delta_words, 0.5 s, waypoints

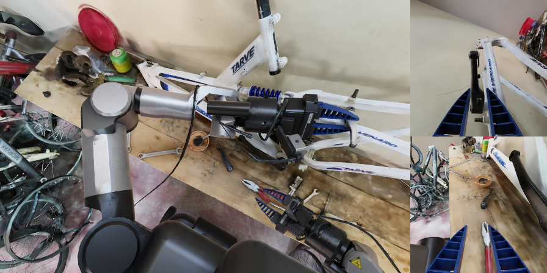R 192 708 18, -69 45 57, 65 3 76, 36. L 316 418 169, 96 -21 -18, 11 90 -42, 26. Camera 809, 0 95 31, 100 0 0

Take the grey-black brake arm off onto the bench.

R right 19 up 19 near 4 tipaway 3 ccw 1 tipleft 2 open 1 L up 2 tipaway 0 close 26
